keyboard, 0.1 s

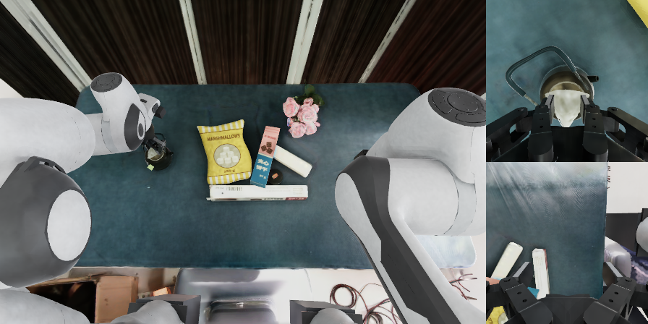R 253 584 177, 1 100 -3, -4 -3 -100, 85. L -311 785 406, 0 100 1, 91 0 -41, 31. Camera 872, -1 91 41, 100 1 0

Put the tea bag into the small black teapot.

L> f2 x30
